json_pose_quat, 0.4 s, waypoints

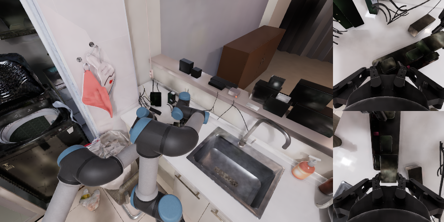R 471 -604 80, 1 -1 -100, 80 -60 1, 47. L 581 -446 62, 24 -45 -86, -88 -48 0, 53. Camera -185 -134 989, 65 -33 -69, -46 -89 0
{"right": {"position": [0.471, -0.604, 0.080], "rotation": [0.004, 0.894, 0.447, 0.001], "gripper": 0.047}, "left": {"position": [0.581, -0.446, 0.062], "rotation": [0.135, 0.829, -0.492, 0.227], "gripper": 0.053}}

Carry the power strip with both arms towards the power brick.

{"right": {"position": [0.470, -0.604, 0.067], "rotation": [-0.001, 0.895, 0.446, 0.000], "gripper": 0.007}, "left": {"position": [0.580, -0.446, 0.051], "rotation": [0.135, 0.829, -0.495, 0.224], "gripper": 0.013}}
